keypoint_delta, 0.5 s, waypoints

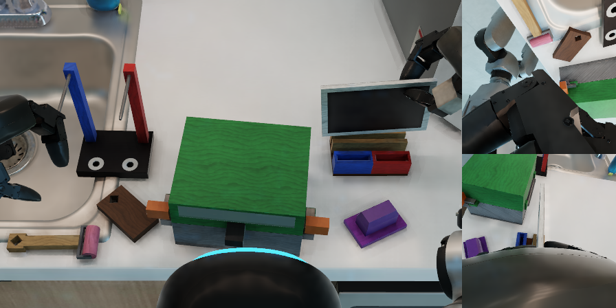R 212 619 550, -76 65 8, -3 -15 99, 5, tips -42 80 117, -35 92 113, -61 44 48. L -219 607 417, 58 76 -29, 44 1 90, 42, tips 41 61 123, 43 110 118, 60 45 48. Camera 757, -1 81 59, 100 2 0

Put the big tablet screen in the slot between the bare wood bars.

R500503501500500505500502495t500500500 L500500500502500505497500495t500500500i500500500
